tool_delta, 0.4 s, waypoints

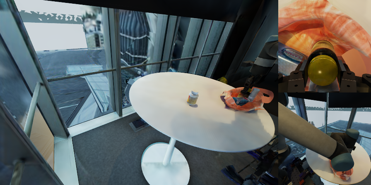R 701 321 622, 0 100 1, 88 0 47, 38. Camera 430, 2 51 86, 100 -4 0

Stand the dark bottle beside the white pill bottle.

R502501415501499500463
